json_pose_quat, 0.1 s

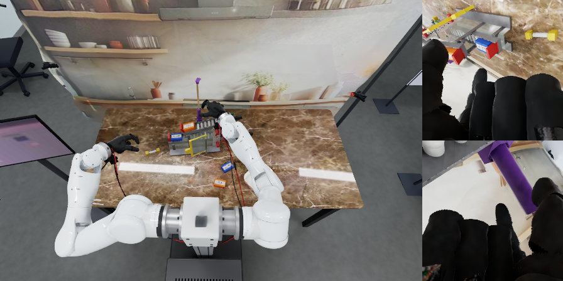R 637 33 269, 11 96 -28, -99 12 2, 40, tips 0 -115 211, 11 -170 196, -24 -127 100, -12 -128 91, 9 -120 81. L 397 356 268, 2 -89 -46, 88 24 -41, 46, tips -35 115 205, -21 168 200, -28 125 101, -16 123 93, 2 118 87. Camera -164 -33 1264, 53 1 -85, 3 -100 0
{"right": {"position": [0.637, 0.033, 0.269], "rotation": [0.444, -0.527, 0.600, 0.405], "gripper": 0.040, "thumb": [0.000, -0.115, 0.211], "index": [0.011, -0.170, 0.196], "middle": [-0.024, -0.127, 0.100], "ring": [-0.012, -0.128, 0.091], "little": [0.009, -0.120, 0.081]}, "left": {"position": [0.397, 0.356, 0.268], "rotation": [0.275, 0.432, 0.737, -0.441], "gripper": 0.046, "thumb": [-0.035, 0.115, 0.205], "index": [-0.021, 0.168, 0.200], "middle": [-0.028, 0.125, 0.101], "ring": [-0.016, 0.123, 0.093], "little": [0.002, 0.118, 0.087]}}

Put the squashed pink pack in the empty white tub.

{"right": {"position": [0.636, 0.023, 0.270], "rotation": [0.444, -0.526, 0.601, 0.406], "gripper": 0.043}, "left": {"rotation": [0.275, 0.433, 0.737, -0.441], "gripper": 0.049, "thumb": [-0.034, 0.115, 0.205], "little": [0.002, 0.118, 0.086]}}
